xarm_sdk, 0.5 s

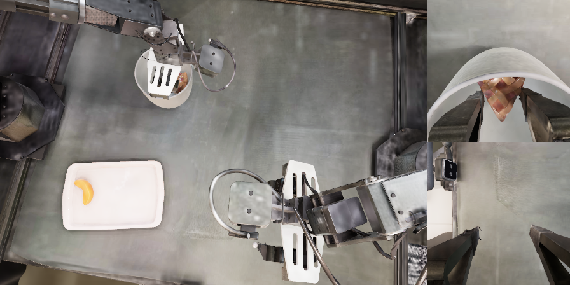R -161 -103 201, -17 36 -92, 99 4 -16, 52. L 121 116 67, 0 -2 -100, -100 0 0, 36. Camera -162 -25 698, 24 4 -97, 15 -99 0
right.set_servo_cartesian([-160.7, -103.5, 201.4, -170.1, -21.4, 88.9])
right.set_gripper_position(682)
left.set_servo_cartesian([121.1, 116.3, 66.6, 179.9, -1.0, -89.8])
left.set_gripper_position(471)

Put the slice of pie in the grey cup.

right.set_servo_cartesian([-160.6, -103.4, 201.5, -170.0, -21.4, 88.9])
right.set_gripper_position(697)
left.set_servo_cartesian([119.9, 121.4, 43.2, 179.8, -0.2, -89.9])
left.set_gripper_position(376)
